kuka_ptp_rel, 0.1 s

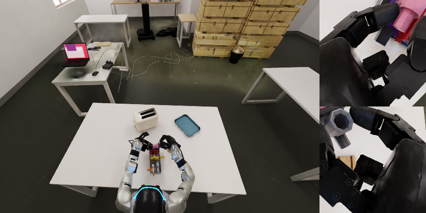R joints -48 -37 38 9 12 43 12, 390 -45 139, -6 69 -72, 99 13 4, 33, tips 4 63 132, 2 106 127, -40 44 61. L joints -63 10 -11 52 14 68 -43, 380 31 111, -23 -92 -31, -69 -7 72, 25, tips -3 -69 131, -2 -99 132, -41 -42 56. Camera -64 -54 1088, 67 3 -74, 4 -100 0

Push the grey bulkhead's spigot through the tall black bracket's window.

R: PTP_REL {A1 -0.03, A2 0.06, A3 -0.02, A4 0.24, A5 0.02, A6 -0.12, A7 0.09}
R: GRIP(40.3)
L: PTP_REL {A1 -0.17, A2 0.03, A3 0.13, A4 0.50, A5 -0.07, A6 -0.35, A7 -0.02}
L: GRIP(32.1)
